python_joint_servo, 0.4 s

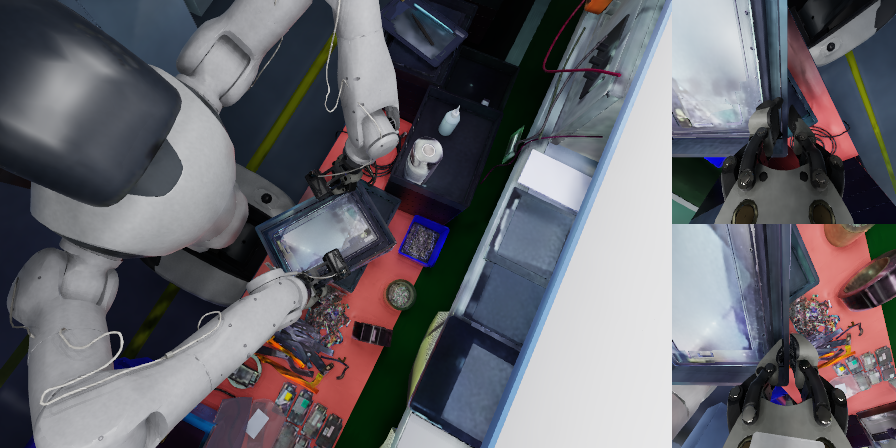R joints 44 -75 -51 -116 36 14 26, 349 -31 195, 16 27 -95, 84 -54 -1, 6. L joints 123 48 -99 -119 60 -37 16, 263 233 195, -20 -32 -92, -84 54 -1, 7. Camera 417 -51 1098, -11 21 -97, 88 47 0
right.servo_j([0.764, -1.304, -0.882, -2.022, 0.629, 0.237, 0.447])
right.gripper.move(0.006)
left.servo_j([2.147, 0.833, -1.732, -2.082, 1.050, -0.638, 0.279])
left.gripper.move(0.007)

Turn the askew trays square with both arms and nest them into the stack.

right.servo_j([0.735, -1.356, -0.873, -1.912, 0.581, 0.129, 0.484])
right.gripper.move(0.000)
left.servo_j([2.101, 0.794, -1.671, -2.115, 0.996, -0.626, 0.226])
left.gripper.move(0.000)
